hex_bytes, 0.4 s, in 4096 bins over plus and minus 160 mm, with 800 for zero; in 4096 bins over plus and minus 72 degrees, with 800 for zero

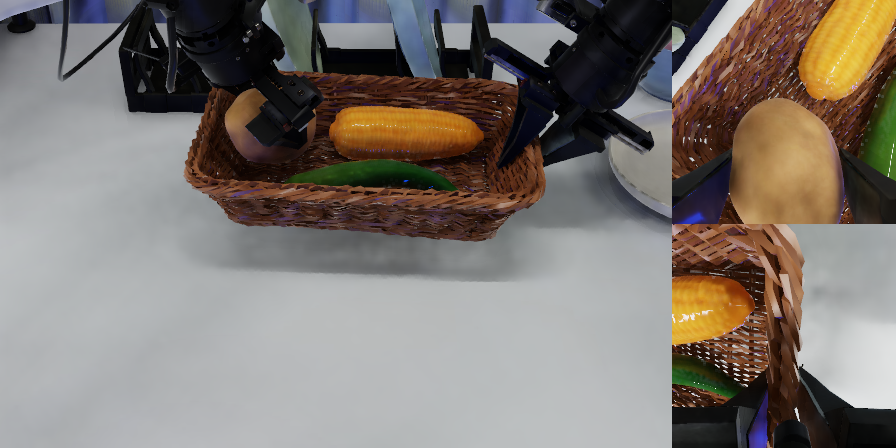R 153 466 682, -51 86 2, 86 51 -7, 13. L -52 431 697, 30 87 39, 58 15 -80, 62. Camera 552, 0 62 79, 100 0 0

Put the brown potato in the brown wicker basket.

800800800800800800FFF7E880E8418008017FCBF3
